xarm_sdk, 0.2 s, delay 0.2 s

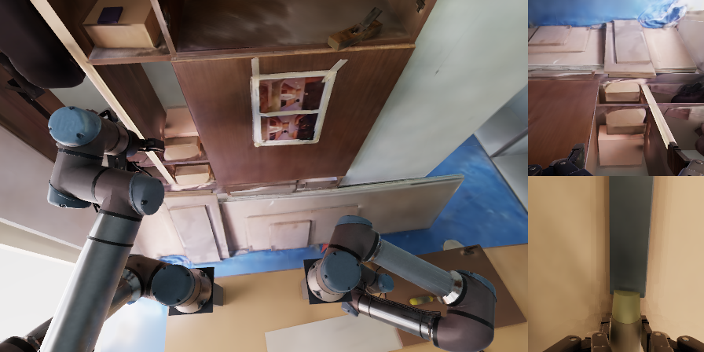R -6 -450 19, 3 34 -94, -99 11 0, 32. L 377 324 868, 47 1 -88, 1 100 2, 87. Camera -101 -26 1489, 49 -2 -87, -7 -100 -2
right.set_servo_cartesian([-6.4, -450.2, 19.0, 179.8, 20.0, -96.2])
right.set_gripper_position(314)
left.set_servo_cartesian([376.5, 323.8, 867.8, 178.7, 27.9, 179.1])
left.set_gripper_position(843)

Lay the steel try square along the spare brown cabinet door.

right.set_servo_cartesian([-6.5, -449.9, 19.9, 179.9, 19.7, -96.2])
right.set_gripper_position(0)
left.set_gripper_position(850)
